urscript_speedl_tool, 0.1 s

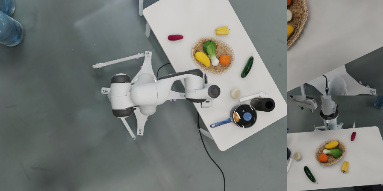R 385 1668 25, 0 100 2, 5 2 -100, 78. Camera 2008, 2 100 0, 100 -2 0

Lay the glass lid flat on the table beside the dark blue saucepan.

speedl(in_tool([0.112, 0.077, 0.046, 0.00, 0.00, 0.00]), a=5)
rq_move(0)
